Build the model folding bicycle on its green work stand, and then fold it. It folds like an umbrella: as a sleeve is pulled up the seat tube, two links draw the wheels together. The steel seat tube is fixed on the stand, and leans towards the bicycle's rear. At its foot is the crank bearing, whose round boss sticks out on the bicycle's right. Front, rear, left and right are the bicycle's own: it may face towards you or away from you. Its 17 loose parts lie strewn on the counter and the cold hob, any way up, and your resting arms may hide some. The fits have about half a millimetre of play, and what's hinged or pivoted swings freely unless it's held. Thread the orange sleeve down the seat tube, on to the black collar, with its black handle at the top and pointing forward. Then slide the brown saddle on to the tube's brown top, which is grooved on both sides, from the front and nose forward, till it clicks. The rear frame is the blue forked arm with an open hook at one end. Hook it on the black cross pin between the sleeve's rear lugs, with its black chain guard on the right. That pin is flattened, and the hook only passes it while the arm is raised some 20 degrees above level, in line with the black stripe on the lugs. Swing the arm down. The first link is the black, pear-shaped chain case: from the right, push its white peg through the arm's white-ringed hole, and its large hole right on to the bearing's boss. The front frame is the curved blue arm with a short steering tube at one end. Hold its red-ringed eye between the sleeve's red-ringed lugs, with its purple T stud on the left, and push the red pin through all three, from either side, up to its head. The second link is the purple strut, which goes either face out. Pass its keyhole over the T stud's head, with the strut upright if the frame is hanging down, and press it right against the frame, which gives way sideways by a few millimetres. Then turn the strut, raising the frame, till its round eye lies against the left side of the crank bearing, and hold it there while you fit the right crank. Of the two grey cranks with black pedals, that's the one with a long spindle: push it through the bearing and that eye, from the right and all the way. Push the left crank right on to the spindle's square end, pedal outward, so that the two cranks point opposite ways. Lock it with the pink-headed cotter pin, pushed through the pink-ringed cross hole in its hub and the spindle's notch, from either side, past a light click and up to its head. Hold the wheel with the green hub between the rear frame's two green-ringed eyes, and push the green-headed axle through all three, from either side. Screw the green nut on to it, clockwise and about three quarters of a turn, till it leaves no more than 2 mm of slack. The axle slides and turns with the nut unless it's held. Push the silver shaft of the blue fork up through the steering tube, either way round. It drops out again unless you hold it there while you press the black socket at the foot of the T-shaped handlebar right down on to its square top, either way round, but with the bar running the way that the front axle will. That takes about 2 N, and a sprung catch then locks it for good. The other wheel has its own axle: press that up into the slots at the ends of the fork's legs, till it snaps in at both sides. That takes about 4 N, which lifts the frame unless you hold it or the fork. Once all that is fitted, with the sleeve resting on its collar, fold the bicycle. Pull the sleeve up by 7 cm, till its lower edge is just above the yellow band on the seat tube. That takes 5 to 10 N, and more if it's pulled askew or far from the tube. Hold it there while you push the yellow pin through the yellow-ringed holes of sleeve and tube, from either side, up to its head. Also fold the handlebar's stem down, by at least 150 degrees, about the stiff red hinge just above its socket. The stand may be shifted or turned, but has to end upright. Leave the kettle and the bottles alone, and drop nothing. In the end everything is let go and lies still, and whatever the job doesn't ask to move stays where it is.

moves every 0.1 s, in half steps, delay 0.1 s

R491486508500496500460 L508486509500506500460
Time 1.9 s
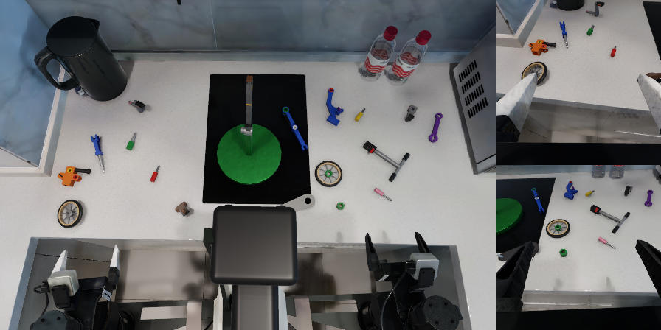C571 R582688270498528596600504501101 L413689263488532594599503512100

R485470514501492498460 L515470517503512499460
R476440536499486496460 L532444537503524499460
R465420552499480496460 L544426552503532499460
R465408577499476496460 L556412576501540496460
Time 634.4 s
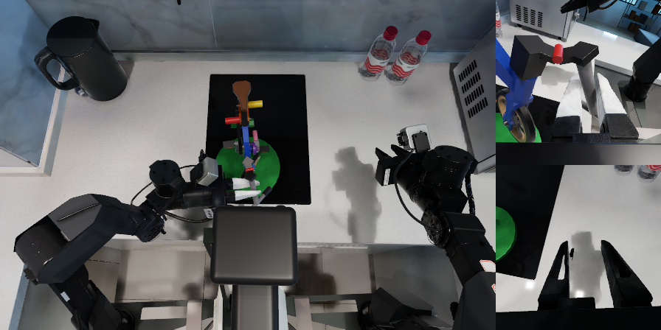C571 R579673316485562577598500518029 L508672295599504512513478403011

L495510523538494506500
L496504518526494504500
L496502513514496502500
L497500510506496502500
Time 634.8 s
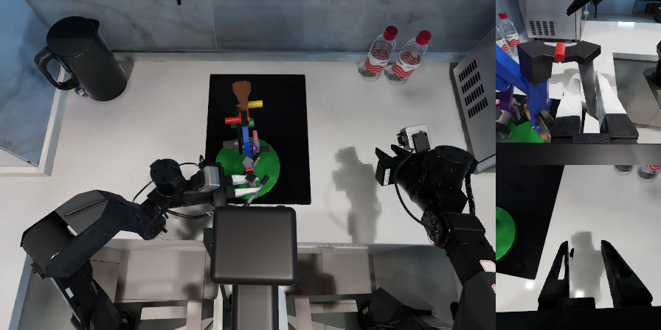C571 R579673316485562577598500518029 L508674297599504515515502401011

L495498509
L496498507
L496496507
L498496508
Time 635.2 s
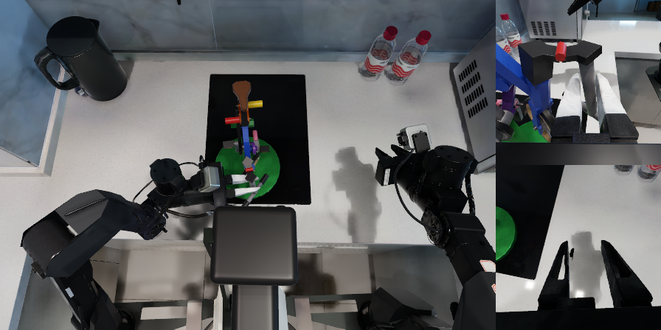C571 R579673316485562577598500518029 L508674298599504515515503401011

L498496508
L496496507
L496496507
L496498507
L496498507
L496498507
L496498507
L496498507
L496498505
L499498504
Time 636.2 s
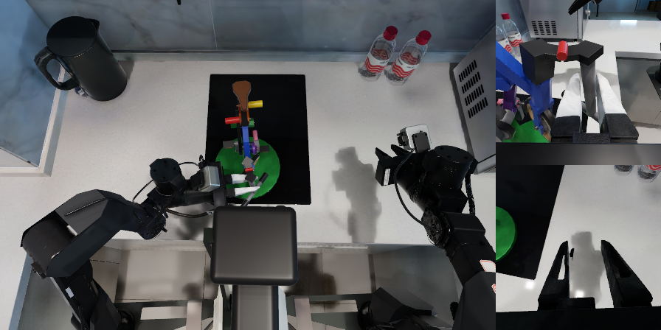C571 R579673316485562577598500518029 L507674298599505516516503401011

hold
hold
L500498500500500500519
L500500500500500500519
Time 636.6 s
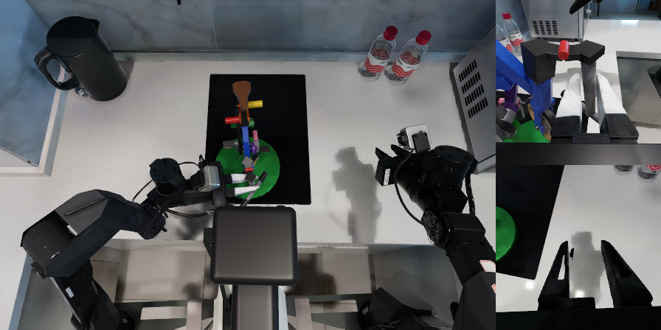C571 R579673316485562577598500518029 L507674299598505517517503401014

L501500496500502500511
L500500494
L494498492
L488498492
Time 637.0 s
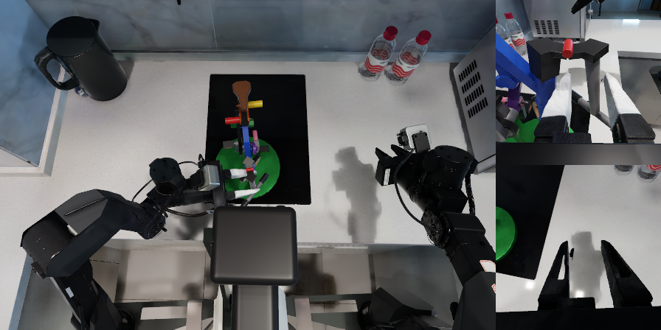C571 R579673316485562577598500518029 L507674299598505517517503402029

L472498489
L458496487
L439492500492500498500
L427486512487496496500
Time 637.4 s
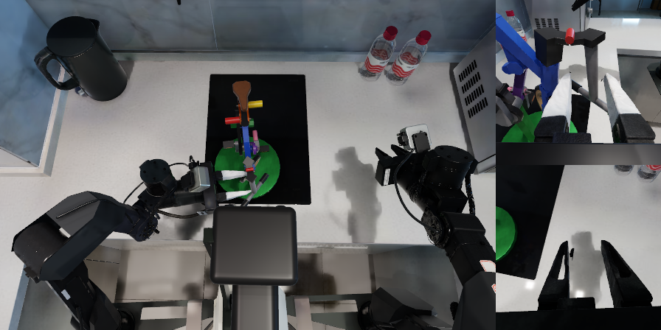C571 R579673316485562577598500518029 L502675298598505517517503402029

L411478537475488492500
L401472553465486491500
L391466566457482489500
L388460569454480487500
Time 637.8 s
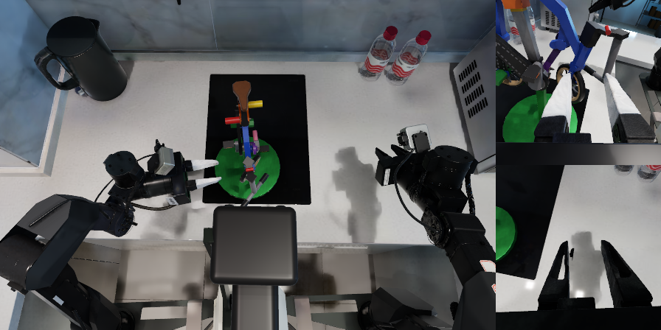C571 R579673316485562577598500518029 L483671306597504523523479405029

L408466553466482489500
L430472536475486492500
L462484515485494495500
L482490505494498498500
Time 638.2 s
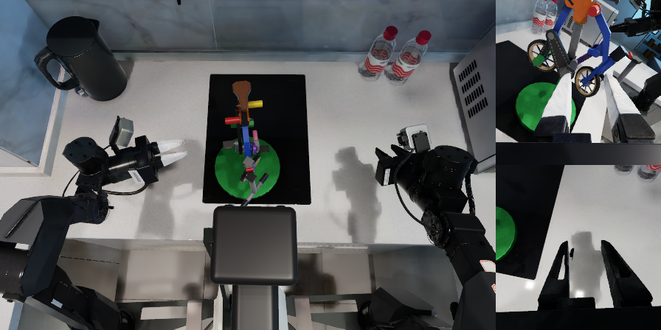C571 R579673316485562577598500518029 L467666316594505533532455417029

L497494497
L501496496
L502496494
L502498494
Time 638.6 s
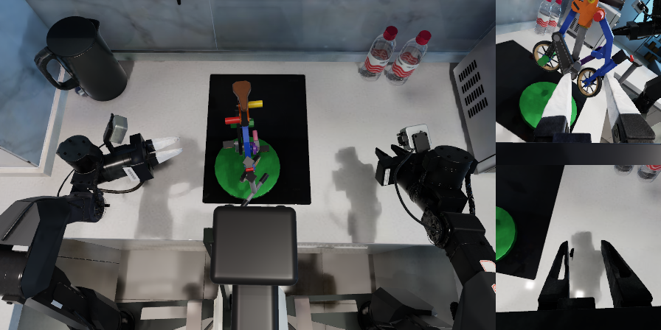C571 R579673316485562577598500518029 L465665317594505534533454418029

L504498495
L504498495
L504498495
L504498495
L504498495
L504498495
L504498495
L501498496
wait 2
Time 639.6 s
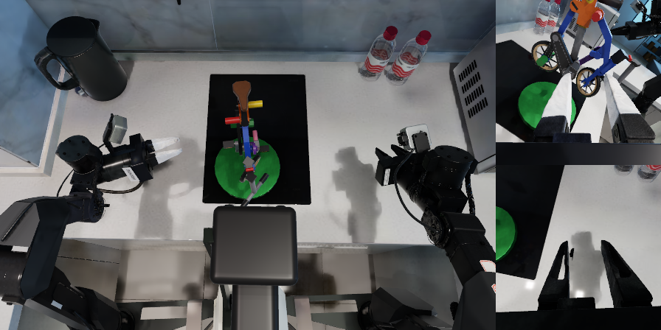C571 R579673316485562577598500518029 L465665317594505534532454417029

hold
hold
hold
hold
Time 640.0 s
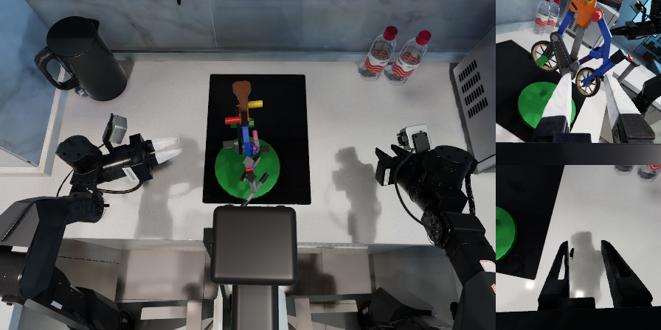C571 R579673316485562577598500518029 L465665317594505534532454417029

hold
hold
hold
hold
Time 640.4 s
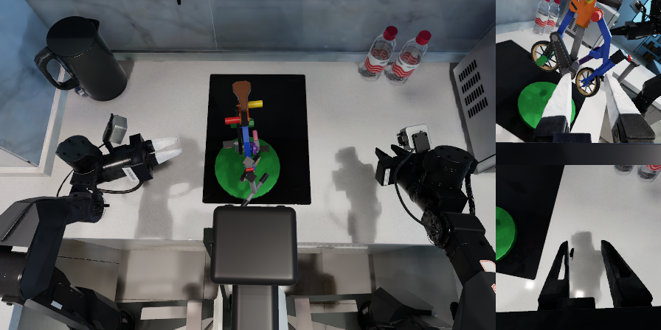C571 R579673316485562577598500518029 L465665317594504534532453417029

hold
hold
hold
hold
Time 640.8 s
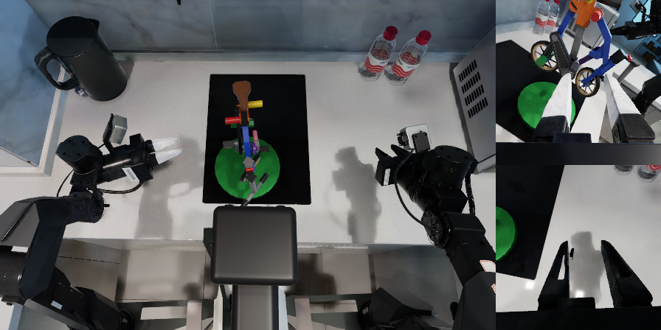C571 R579673316485562577598500518029 L465665317594504534532453417029

done
